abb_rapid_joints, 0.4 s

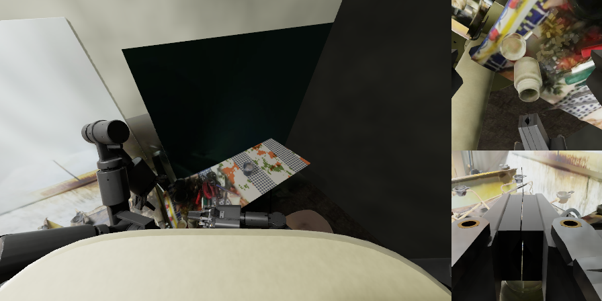R joints -83 85 44 -72 103 40 -103, 354 138 123, 11 98 -17, 99 -11 0, 1. L joints -116 -116 98 -115 6 147 -82, 400 269 171, -10 -25 -96, 92 -38 1, 75. Torso joints 265. Base. Camera 115 -1 770, 68 0 -73, 0 -100 0
T_ROB_R: MoveAbsJ [-83.1,84.9,44.3,-72.4,102.9,40.3,-103.5], vmax, fine, tool0;
T_ROB_R: g_MoveTo 0.5;
T_ROB_L: MoveAbsJ [-116.4,-115.5,98.2,-115.0,6.0,146.9,-82.0], vmax, fine, tool0;
T_ROB_L: g_MoveTo 75.5;
Set_torso [264.9];
Set_base [0.0,0.0,0.0];

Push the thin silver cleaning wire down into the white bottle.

T_ROB_R: MoveAbsJ [-83.3,85.0,44.3,-72.0,103.2,39.8,-104.2], vmax, fine, tool0;
T_ROB_R: g_MoveTo 0.0;
T_ROB_L: g_MoveTo 77.2;
Set_base [-0.1,0.0,0.0];
